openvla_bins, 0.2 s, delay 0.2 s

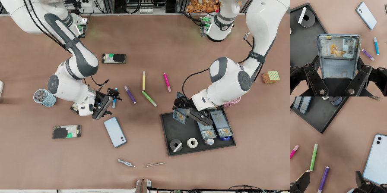R -153 52 924, 53 28 80, -57 81 10, 85. L 173 76 873, -47 36 81, -84 -48 -27, 77. Camera 1063, -1 -34 -94

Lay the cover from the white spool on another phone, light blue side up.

134 111 123 120 146 113 255 115 110 123 116 116 152 153
